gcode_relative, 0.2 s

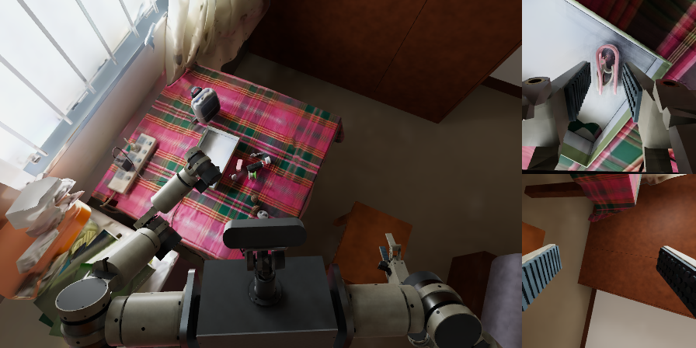R 212 -448 96, 92 0 -39, 39 1 92, 76. L 496 195 40, 12 -3 -99, -99 -6 -12, 28. Camera 44 17 1248, 36 -2 -93, -4 -100 1

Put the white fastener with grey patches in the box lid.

T2 G91 G1 X-0.1 Y-0.5 Z7.5 A0.0 B0.0 C0.0 S27.5
